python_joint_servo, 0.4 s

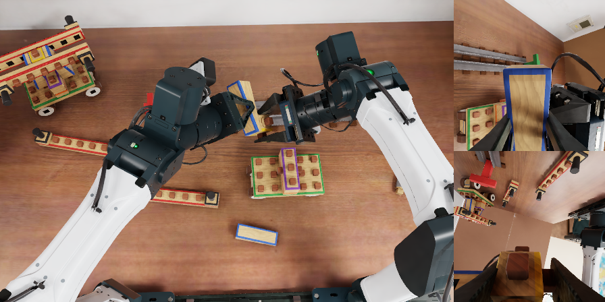R joints 13 99 88 -65 -54 93, 316 -35 257, -5 83 -56, -96 -20 -21, 42. L joints -30 80 71 -27 17 -51, 338 0 294, 52 -64 -56, -3 -67 75, 31. Camera 31 29 898, 35 0 -94, -3 -100 -1
right.servo_j([0.231, 1.727, 1.536, -1.129, -0.947, 1.617])
right.gripper.move(0.042)
left.servo_j([-0.525, 1.399, 1.238, -0.466, 0.298, -0.894])
left.gripper.move(0.031)

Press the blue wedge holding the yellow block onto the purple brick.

right.gripper.move(0.067)
left.servo_j([-0.527, 1.402, 1.241, -0.465, 0.296, -0.895])
left.gripper.move(0.000)
